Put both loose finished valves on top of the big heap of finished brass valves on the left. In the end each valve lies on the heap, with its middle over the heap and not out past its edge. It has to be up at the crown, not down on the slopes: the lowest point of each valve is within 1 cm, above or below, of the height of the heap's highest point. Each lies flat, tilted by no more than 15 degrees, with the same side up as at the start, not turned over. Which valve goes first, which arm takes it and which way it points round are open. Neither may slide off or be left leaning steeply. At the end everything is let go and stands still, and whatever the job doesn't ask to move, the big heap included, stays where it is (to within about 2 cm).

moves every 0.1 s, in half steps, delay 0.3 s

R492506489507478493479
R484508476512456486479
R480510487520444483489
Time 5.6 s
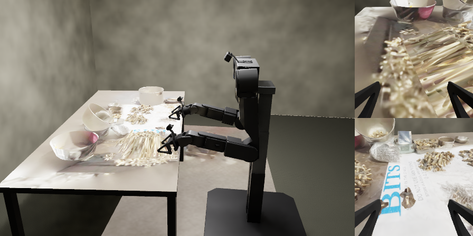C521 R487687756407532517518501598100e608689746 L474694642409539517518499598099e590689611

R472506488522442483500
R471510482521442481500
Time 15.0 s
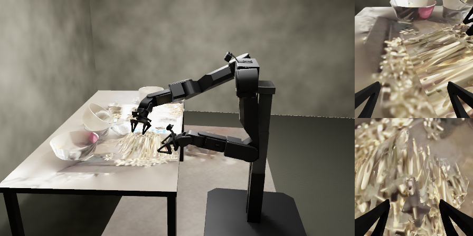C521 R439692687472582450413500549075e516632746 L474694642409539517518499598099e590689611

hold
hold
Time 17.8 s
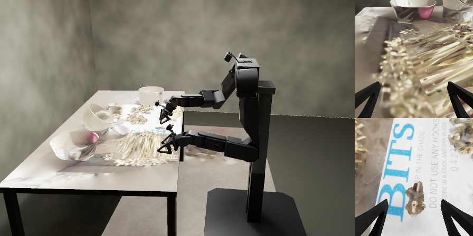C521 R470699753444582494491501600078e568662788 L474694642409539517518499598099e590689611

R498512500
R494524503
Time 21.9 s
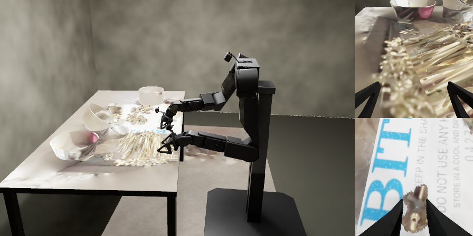C521 R472709752448585495491500600033e568664785 L474694642409539517518499598099e590689611

R470412393498472510490
R473438389497472509490
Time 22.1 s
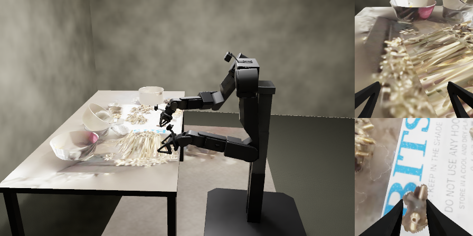C521 R470701744448585492484500599033e564663784 L474694642409539517518499598099e590689611

R473452387497472509490
R471466377497470507490
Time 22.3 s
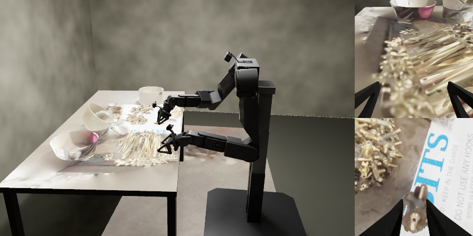C521 R467694734448584486474500597033e558662781 L474694642409539517518499598099e590689611

R469476373499470504490
R466480372499472504490
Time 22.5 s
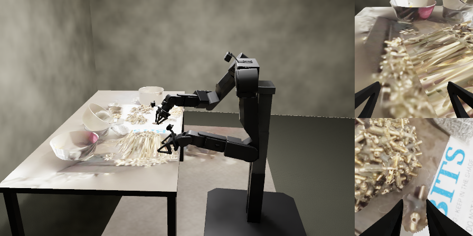C521 R465690722449584480464500593033e553662777 L474694642409539517518499598099e590689611

R466480372499472504490e437486419
R472494407498478502490e456490436
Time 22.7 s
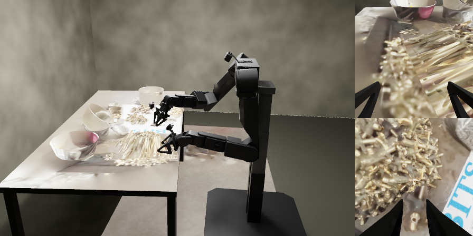C521 R464689709451583474454500589033e547661771 L474694642409539517518499598099e590689611

R475506441499486504490
R481514485
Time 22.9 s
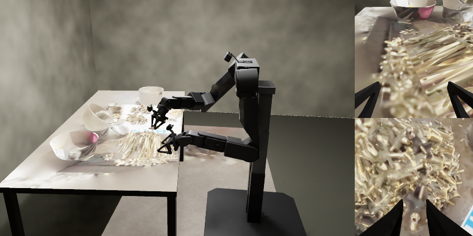C521 R462689696454583469444501583033e541660764 L474694642409539517518499598099e590689611

R484514513
R486498514
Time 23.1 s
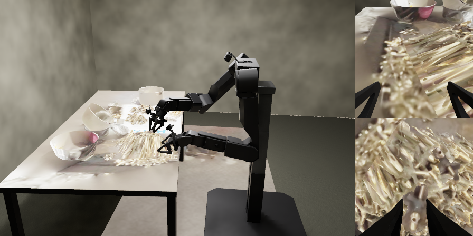C521 R460690684457582463437502578033e537660757 L474694642409539517518499598099e590689611

R490492514
R490490516
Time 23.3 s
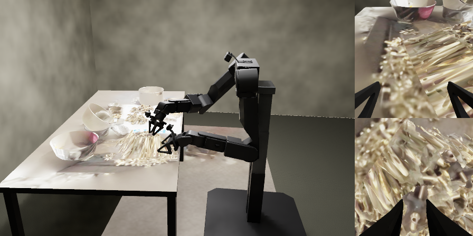C521 R460693682457582463436502577033e537660755 L474694642409539517518499598099e590689611

R490490516
R491490509
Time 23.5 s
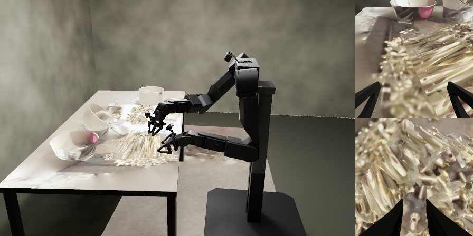C521 R459693682457582463436502577033e537660755 L474694642409539517518499598099e590689611

R491490509
R493490509
R495492507
R498494502
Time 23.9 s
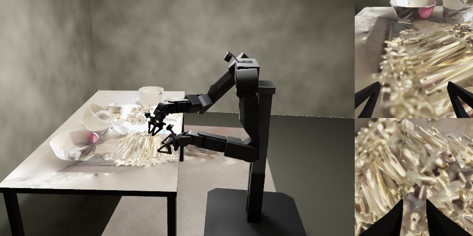C521 R459693683457582463436501577033e537660755 L474694642409539517518499598099e590689611

R500496498
hold
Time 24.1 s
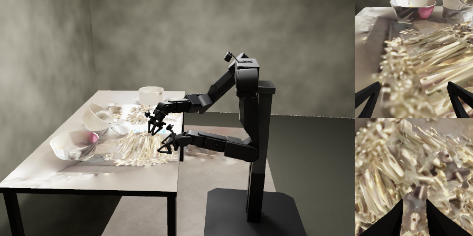C521 R459693684456582463436501577033e536660755 L474694642409539517518499598099e590689611

hold
hold
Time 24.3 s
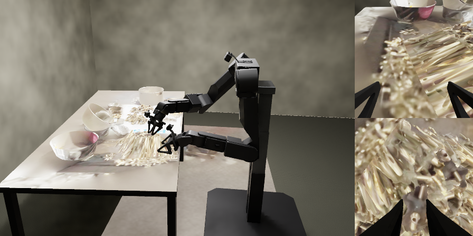C521 R459693684456582464437500577033e536660755 L474694642409539517518499598099e590689611

R500498498500500500523
R500498498500500500523
R500498498500500500522
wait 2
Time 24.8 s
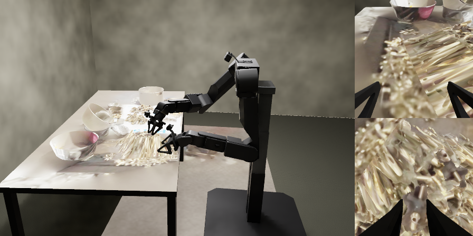C521 R458693684456582464437500577042e536660755 L474694642409539517518499598099e590689611

hold
hold
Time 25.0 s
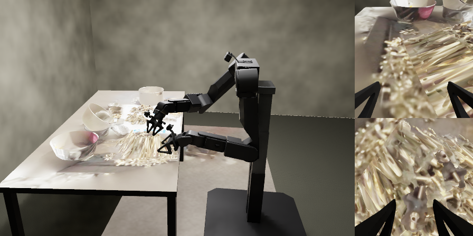C521 R458693684456582464437500577055e536660756 L474694642409539517518499598099e590689611

R505480503
R509460507
R529432520
R549420541
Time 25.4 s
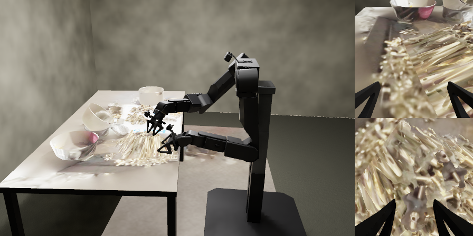C521 R458693684456583464437500577055e536660756 L474694642409539517518499598099e590689611

R551436545
R548458533
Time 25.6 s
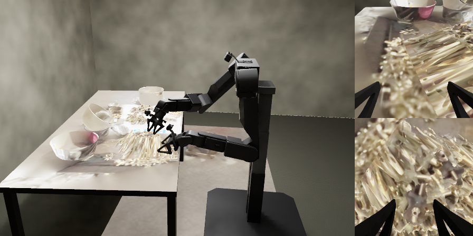C521 R460689685457583465437500578055e537659757 L474694642409539517518499598099e590689611

R536490509
R522502499
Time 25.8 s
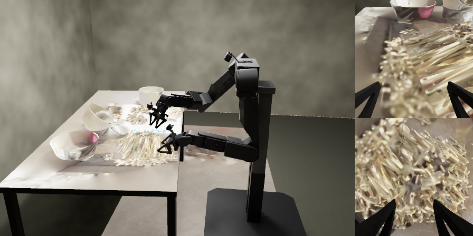C521 R463680690455582466437498578055e538659761 L474694642409539517518499598099e590689611

R510508499
R510508499
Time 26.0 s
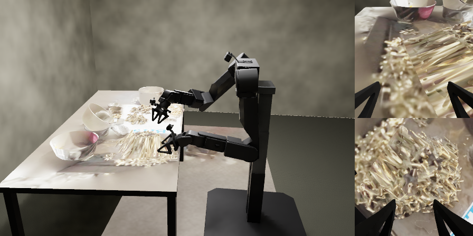C521 R466676693454582465437498578055e540659765 L474694642409539517518499598099e590689611

R510508499
R510508499
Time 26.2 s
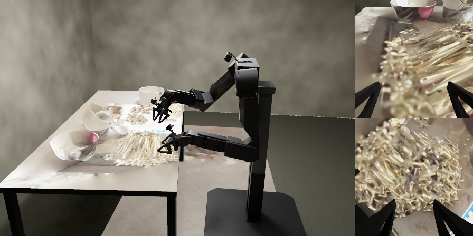C521 R467676693454582465437498577055e541659765 L474694642409539517518499598099e590689611

R508508501
R504504501
hold
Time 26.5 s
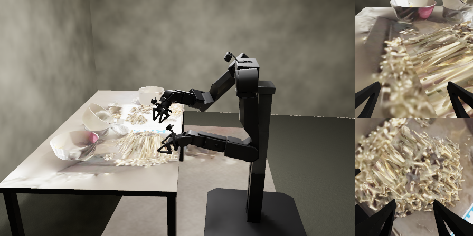C521 R468676692455582464437499577055e541659765 L474694642409539517518499598099e590689611

hold
hold
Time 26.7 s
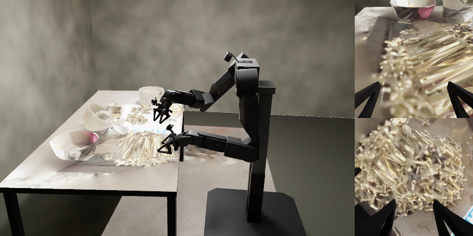C521 R468677692455582464436499577055e541660766 L474694642409539517518499598099e590689611

hold
hold
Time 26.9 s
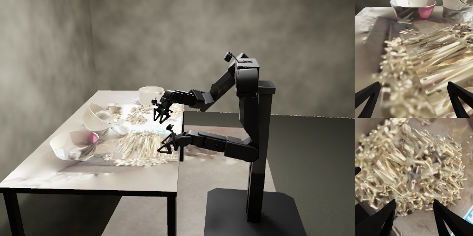C521 R468677693455582464437500577055e541660766 L474694642409539517518499598099e590689611

hold
hold
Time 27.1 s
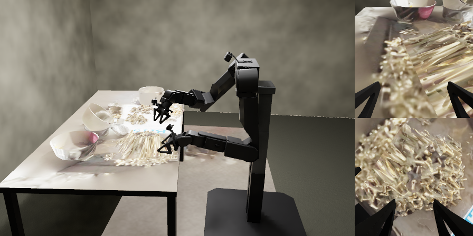C521 R468677692455582464436500577055e541660766 L474694642409539517518499598099e590689611

hold
hold
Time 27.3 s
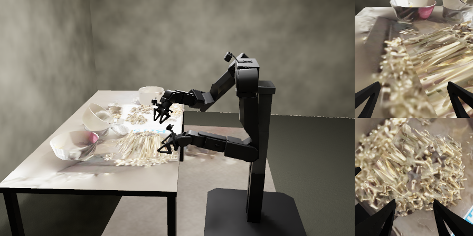C521 R468677692455582464436500577055e541660766 L474694642409539517518499598099e590689611

hold
hold
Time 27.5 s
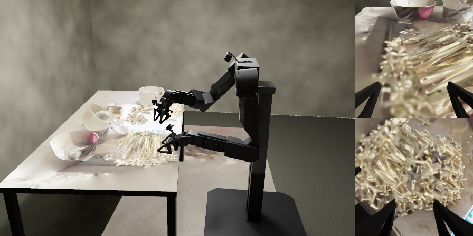C521 R468677692455582464436500577055e541660766 L474694642409539517518499598099e590689611

hold
hold
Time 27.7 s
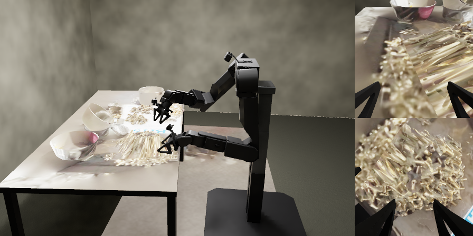C521 R468677692455582464437500577055e541660766 L474694642409539517518499598099e590689611

done
